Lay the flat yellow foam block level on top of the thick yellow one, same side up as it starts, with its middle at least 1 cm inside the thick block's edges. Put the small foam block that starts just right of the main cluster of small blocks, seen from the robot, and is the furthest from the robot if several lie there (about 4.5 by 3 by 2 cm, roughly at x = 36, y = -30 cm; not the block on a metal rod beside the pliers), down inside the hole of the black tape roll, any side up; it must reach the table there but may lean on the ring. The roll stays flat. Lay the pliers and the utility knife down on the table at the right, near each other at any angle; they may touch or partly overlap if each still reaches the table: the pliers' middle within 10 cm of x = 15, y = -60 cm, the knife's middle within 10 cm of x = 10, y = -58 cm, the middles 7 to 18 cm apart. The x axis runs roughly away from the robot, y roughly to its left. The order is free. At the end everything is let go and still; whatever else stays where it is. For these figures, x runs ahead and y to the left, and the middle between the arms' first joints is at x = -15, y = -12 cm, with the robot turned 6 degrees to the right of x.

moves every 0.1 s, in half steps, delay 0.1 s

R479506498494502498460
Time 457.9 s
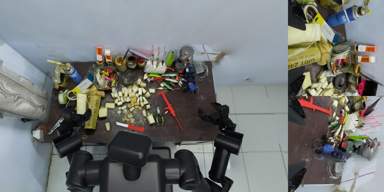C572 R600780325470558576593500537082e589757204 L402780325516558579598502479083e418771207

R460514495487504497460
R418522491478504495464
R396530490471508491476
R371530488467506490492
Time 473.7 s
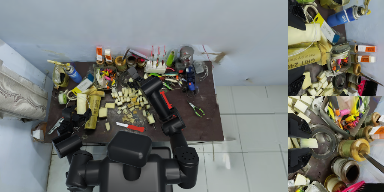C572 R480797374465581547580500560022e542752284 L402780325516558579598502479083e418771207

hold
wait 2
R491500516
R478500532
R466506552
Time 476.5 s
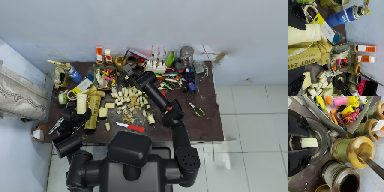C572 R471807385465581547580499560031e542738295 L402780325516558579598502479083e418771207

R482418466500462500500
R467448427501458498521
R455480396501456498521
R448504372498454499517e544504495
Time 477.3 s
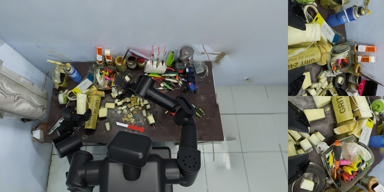C572 R455798347446583518532500595051e555735297 L402780325516558579598502479082e418771207

R462522400501462498500
R474522426500472497500
R482514450500482500500
R490506478500490500500
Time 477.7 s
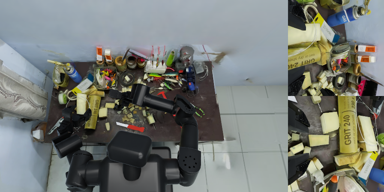C572 R450802332444583507513500599051e556735297 L402780325516558579598502479082e418771207

R496502489
hold
hold
hold
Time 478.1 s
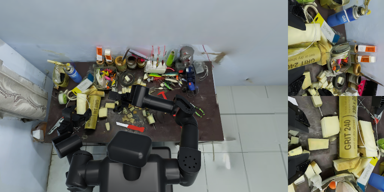C572 R449803331444583506511500599051e554735297 L402780325516558579598502479082e418771207

R485514503
R472528505500496500500
R467542501500494500500
R469548503
R473544501
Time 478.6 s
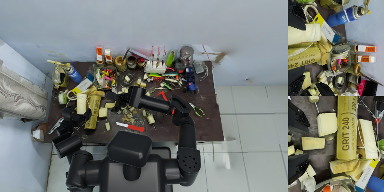C572 R443809332444583505508499600051e550736296 L402780325516558579598502479082e418771207

R477538499
R490524499
R497512497
R498504499500498500460
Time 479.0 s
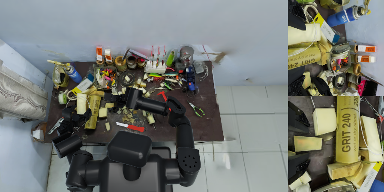C572 R440814332444583505508500600048e546738296 L402780325516558579598502479082e418771207

R498502499500498500460
R498500499500500500460
R500500500500500500467
R498500499500500500467
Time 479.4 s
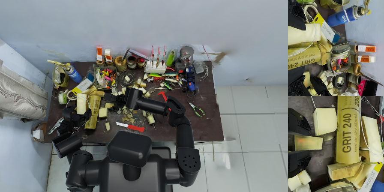C572 R440814332444583505507500600034e546737296 L402780325516558579598502479082e418771207

R498498499500500500467
R498480499
R500462500
R494436498
R494422495
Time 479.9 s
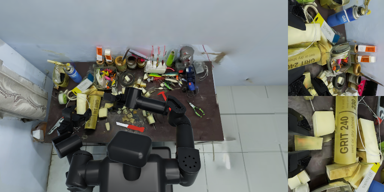C572 R440808331445583504508500600034e545736297 L402780325516558579598502479082e418771207

R485436487
R482458484
R489482485
R494490495
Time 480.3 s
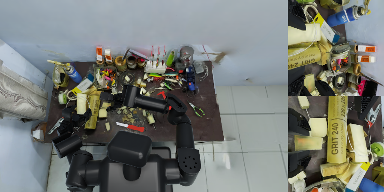C572 R437799328444583505507499600034e545734298 L402780325516558579598502479082e418771207

hold
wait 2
R487498481499504502490
R477498465499506502490
R461504444499508502490
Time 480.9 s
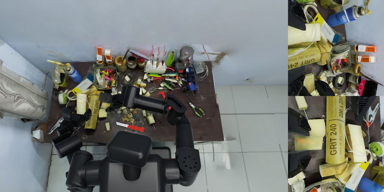C572 R436799325445583506510500599034e543736296 L402780325516558579598502479082e418771207

R457510440500512500490
R472524455497506500490
R491534482e501502498
R505530504e511488509
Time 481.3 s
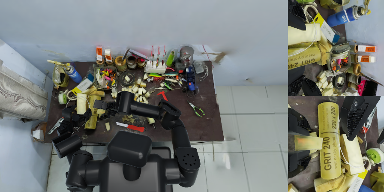C572 R429802317444582508515501599034e538741293 L402780325516558579598502479082e418771207

R508520506
R505506504500500500519
R503504503500500500519
R504504501500500500517
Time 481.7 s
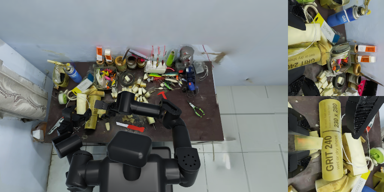C572 R430804318444583508515500599044e539740294 L402780325516558579598502479082e418771207

R503502500500500500508
R503504500
hold
hold
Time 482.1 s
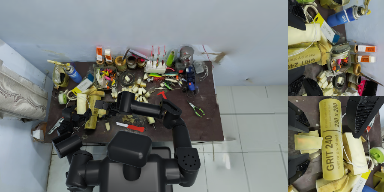C572 R430805318444583508515500599052e539740294 L402780325516558579598502479082e418771207

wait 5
R500480500500500497500
R500460500
R519444490499502492500
R549450476497504482500
R575468458497502479500e507496504
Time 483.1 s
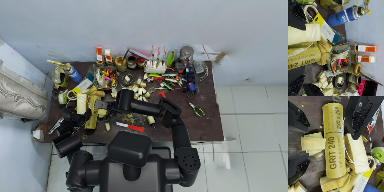C572 R439797313454589507517500599052e540739295 L402780325516558579598502479082e418771207

R594488454497502479500
R605502450497504479500
R607504452497504479500
R610512451497504476500e564462520
